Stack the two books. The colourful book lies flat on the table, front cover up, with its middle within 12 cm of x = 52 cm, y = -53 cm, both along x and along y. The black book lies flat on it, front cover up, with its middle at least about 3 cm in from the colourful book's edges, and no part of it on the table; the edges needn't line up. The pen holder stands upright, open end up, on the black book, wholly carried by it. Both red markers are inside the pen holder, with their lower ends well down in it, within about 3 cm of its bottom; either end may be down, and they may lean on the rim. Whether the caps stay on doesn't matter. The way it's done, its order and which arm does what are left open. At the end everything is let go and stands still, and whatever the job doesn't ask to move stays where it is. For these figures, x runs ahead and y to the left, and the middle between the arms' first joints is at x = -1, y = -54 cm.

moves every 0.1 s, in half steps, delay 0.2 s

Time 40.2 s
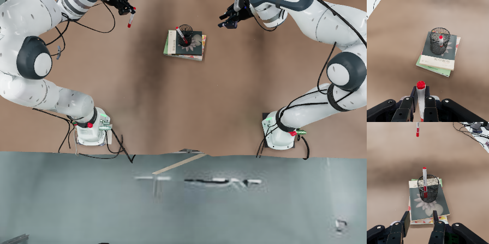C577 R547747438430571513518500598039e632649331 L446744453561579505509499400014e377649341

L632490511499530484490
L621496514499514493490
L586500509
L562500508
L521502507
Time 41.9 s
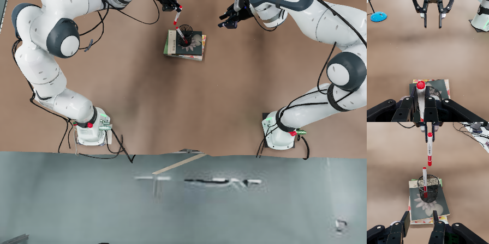C577 R547747438430571513518500598039e632649331 L503744452570571489485499401014e393659365

L514578503
L488584505
L494578503
L504564502
L502550501
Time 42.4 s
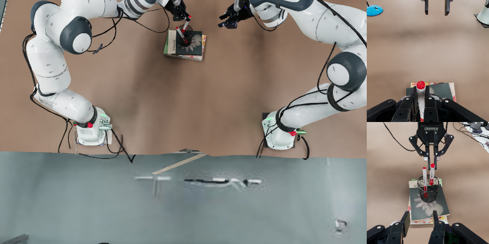C577 R547747438430571513518500598039e632649331 L509765452569571489485499401014e400666373

L502534501
L502534501
L504520502
L504506502
L504494502
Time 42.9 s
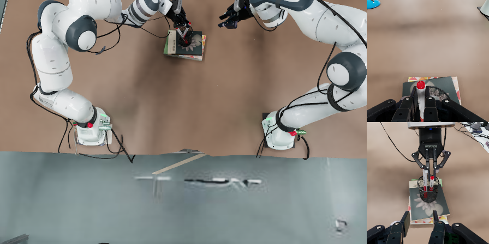C577 R547747438430571513518500598039e632649331 L509774452569571489485499401014e401669376

hold
hold
hold
L500502500501500498526
L500502500501500498526
L500502500500500500526
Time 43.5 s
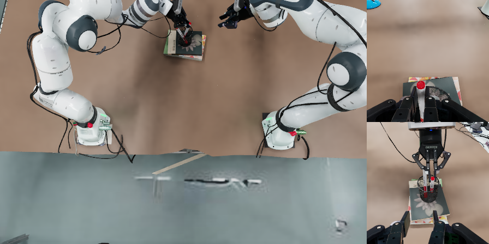C577 R547747438430571513518500598039e632649331 L509773452570571489485500401014e401670376

L500502500500500500517
L482482504500500500509
L463462505
L430430508
L412416508
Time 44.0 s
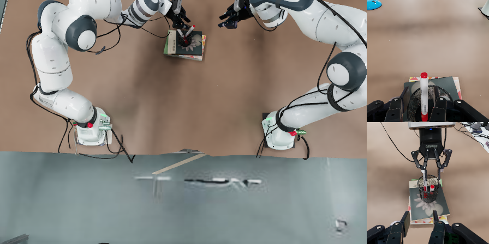C577 R547747438430571513518500598039e632649331 L506770453570570490486500401040e399667374

L409414509
L415420507
L439442504
L456458502
L482486500
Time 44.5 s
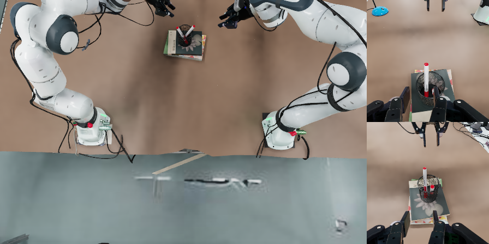C577 R547747438430571513518500598039e632649331 L485749456570570490485500401040e389658365

L494498499
L499504497
hold
hold
hold
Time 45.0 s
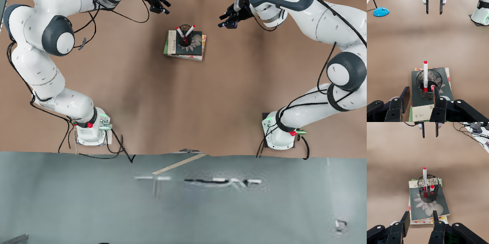C577 R547747438430571513518500598039e632649331 L483747456570570489485500401040e387657363

hold
hold
hold
hold
hold
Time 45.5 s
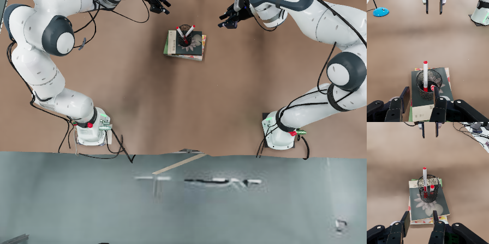C577 R547747438430571513518500598039e632649331 L483747456570570489485500401040e387657363

hold
hold
hold
hold
hold
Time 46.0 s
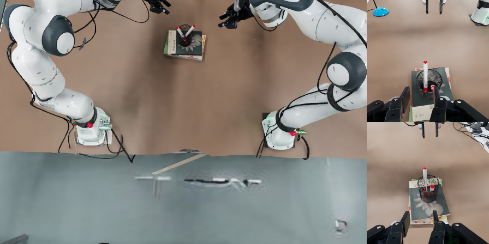C577 R547747438430571513518500598039e632649331 L483747456570571489485500401040e387657363

done
